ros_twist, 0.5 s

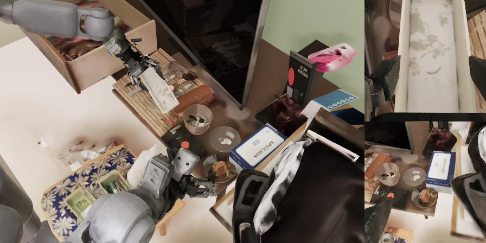R 425 -344 375, 79 20 -58, 25 -97 1, 88. L 629 69 173, 31 -54 -78, -81 29 -52, 69. Camera 142 -593 1037, 41 44 -80, 73 -68 0

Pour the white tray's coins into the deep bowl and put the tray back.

right_twist: {linear: {x: 0.000, y: 0.000, z: 0.000}, angular: {x: 0.00, y: 0.00, z: 0.00}}
right_gripper: {position: 0.088}
left_twist: {linear: {x: -0.016, y: 0.037, z: -0.177}, angular: {x: -0.26, y: 0.93, z: 0.33}}
left_gripper: {position: 0.050}
